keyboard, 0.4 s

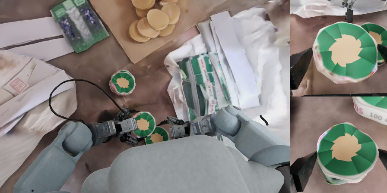R 53 1381 71, -75 64 -15, -20 0 98, 88. L -8 1318 117, 68 71 21, 28 1 -96, 90. Camera 1429, 0 99 16, 100 0 0

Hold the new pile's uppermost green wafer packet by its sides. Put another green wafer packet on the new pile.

R> x7 L> d20 f16 s31 x8
